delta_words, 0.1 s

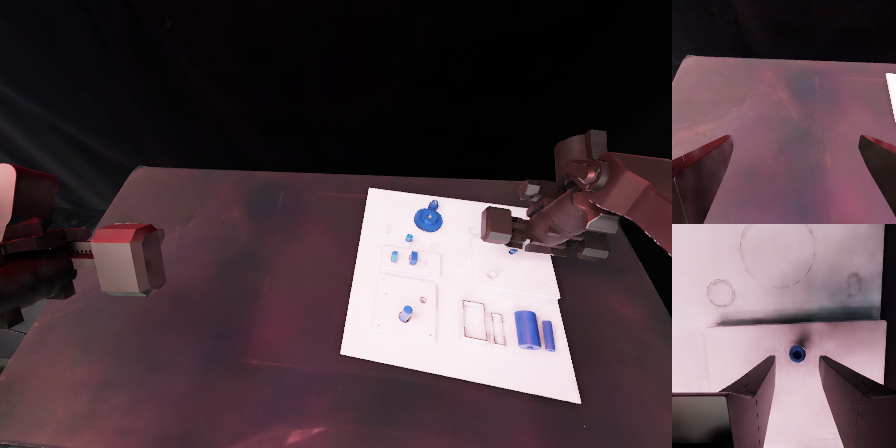R 339 490 273, 5 98 20, 97 0 -23, 30. L -257 272 172, 4 66 75, 100 -1 -4, 86. Camera 545, -2 83 56, 100 3 0

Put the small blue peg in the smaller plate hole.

R right 1 down 14 away 3 tipaway 0 open 1 L right 0 tipaway 0
